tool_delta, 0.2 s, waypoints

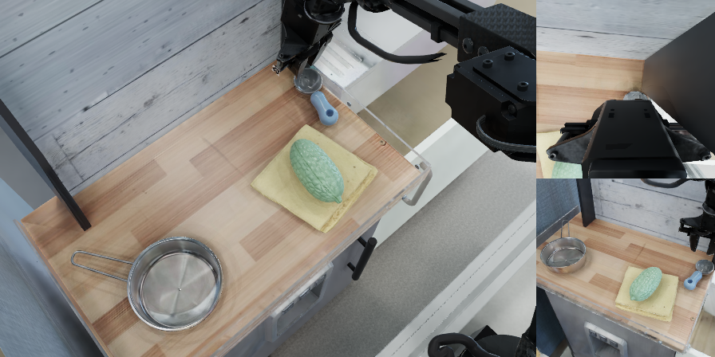R 36 483 401, -13 98 15, 71 -1 71, 19. Camera 552, -1 89 45, 100 1 0

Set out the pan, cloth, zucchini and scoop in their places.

R492494524500499501499
